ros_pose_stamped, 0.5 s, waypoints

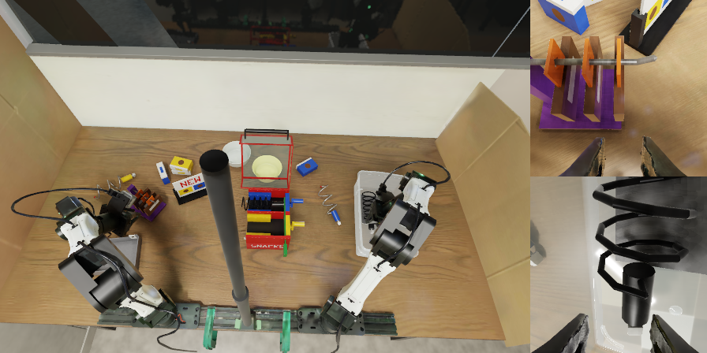R 317 -421 64, -3 31 -95, -9 -95 -30, 39. L 287 393 123, 63 -33 -71, -46 -89 0, 24. Camera -112 -36 1008, 54 0 -84, 3 -100 2
right_pose: {position: {x: 0.3174, y: -0.4210, z: 0.0637}, orientation: {x: -0.987, y: 0.041, z: 0.022, w: 0.154}}
right_gripper: {position: 0.0387}
left_pose: {position: {x: 0.2871, y: 0.3934, z: 0.1229}, orientation: {x: 0.897, y: -0.221, z: 0.371, w: 0.091}}
left_gripper: {position: 0.0237}

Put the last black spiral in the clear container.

right_pose: {position: {x: 0.3304, y: -0.4355, z: 0.1431}, orientation: {x: -0.987, y: -0.104, z: -0.006, w: 0.119}}
right_gripper: {position: 0.0397}
left_pose: {position: {x: 0.2870, y: 0.3933, z: 0.1228}, orientation: {x: 0.897, y: -0.221, z: 0.371, w: 0.092}}
left_gripper: {position: 0.0242}
